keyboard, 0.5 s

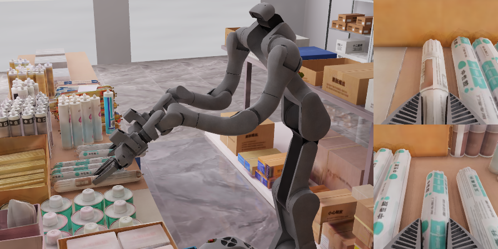R -336 792 1812, -77 61 -18, -23 0 97, 36. L -352 791 1555, -76 62 -21, -27 0 96, 33. Base. Camera 825, 0 34 94, 100 0 0

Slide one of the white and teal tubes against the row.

R> a1 r19 w5 x36 L> d9 r15 s3 l1 x33
